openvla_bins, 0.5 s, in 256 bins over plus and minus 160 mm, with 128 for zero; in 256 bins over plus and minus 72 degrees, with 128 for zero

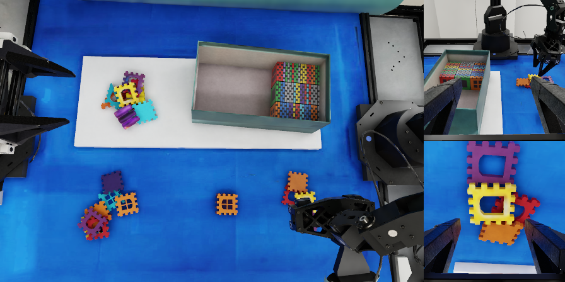R 217 141 598, -7 6 100, -99 7 -8, 58. L -198 -59 366, 100 2 3, -1 98 -22, 61. Camera 655, 6 -19 -98

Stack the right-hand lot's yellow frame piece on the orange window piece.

127 129 153 129 129 128 243 128 128 128 128 128 128 252
